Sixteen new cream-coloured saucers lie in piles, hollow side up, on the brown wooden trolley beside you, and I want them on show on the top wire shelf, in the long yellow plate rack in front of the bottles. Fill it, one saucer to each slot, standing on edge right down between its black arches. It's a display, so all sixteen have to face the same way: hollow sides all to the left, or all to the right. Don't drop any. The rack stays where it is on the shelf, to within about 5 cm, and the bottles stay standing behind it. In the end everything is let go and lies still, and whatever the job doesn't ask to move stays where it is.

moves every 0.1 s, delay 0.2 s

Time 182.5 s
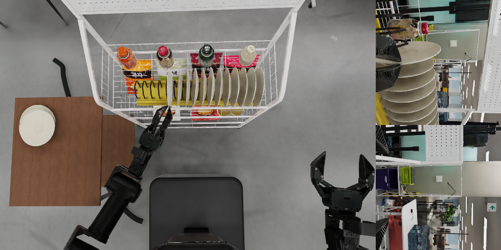C584 R601685250509500600600500491094e595662104 L475750289545500589589499455004e411718161

L500504502500500501514
L500501500500500500512
L499500499500500500509
L498502498
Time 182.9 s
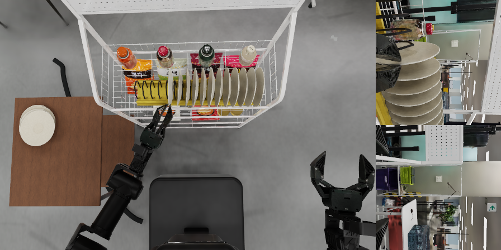C584 R601685250509500600600500491094e595662104 L475753291545500589589500455008e413719163

L494498489
L490494480
L484483471
L483472466
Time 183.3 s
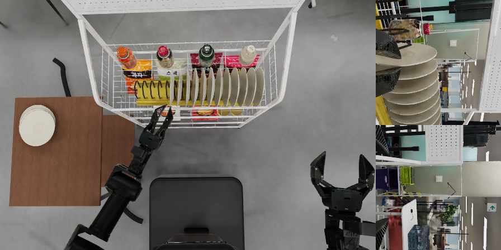C584 R601685250509500600600500491094e595662104 L473751288545499589589500455014e410718160

L484464465
L486463466
L492478480
L498495493
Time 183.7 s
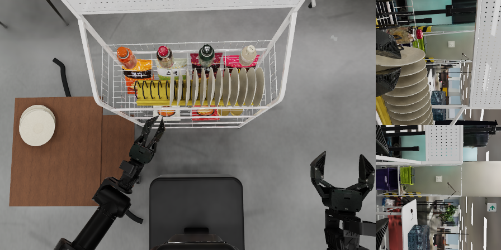C584 R601685250509500600600500491094e595662104 L467739275545500589589501455014e400710150

L498503499
L498504499
L498504499
L498503499
L499502500
hold
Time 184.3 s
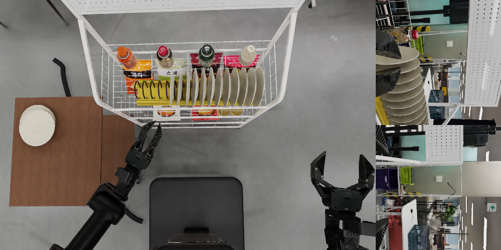C584 R601685250509500600600500491094e595662104 L466735272545500589589500455014e395706147

hold
hold
L496503500500500501500e499499499
L484510500500498506500e497496496
L466520499500497512500e494491491
